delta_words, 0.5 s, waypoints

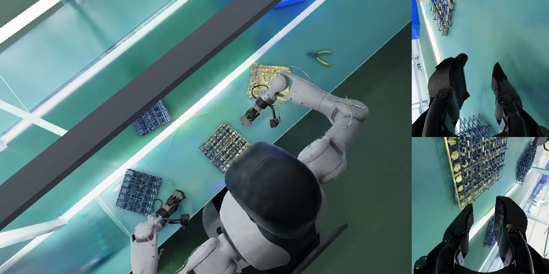R 186 1289 293, -56 55 -62, -37 -84 -41, 25. L -117 1349 -49, 59 49 65, -5 82 -57, 27. Camera 1394, 0 99 17, 100 0 0

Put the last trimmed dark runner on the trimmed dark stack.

R right 0 tipaway 0 open 1 L right 108 up 22 away 115 tipaway 7 cw 10 tipleft 11
